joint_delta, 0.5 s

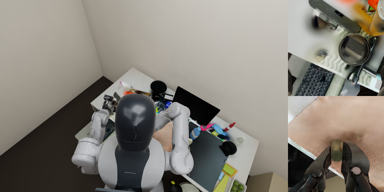R joints 16 -87 -58 -102 74 33 5, 274 -73 20, 0 0 -100, 32 -95 0, 14. L joints 88 -84 -92 -126 78 -7 -64, 459 241 231, 80 -12 -58, -16 -99 -2, 121. Camera -171 -49 1332, 57 3 -82, 9 -100 3

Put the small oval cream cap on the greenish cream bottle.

R546521494455482489519486
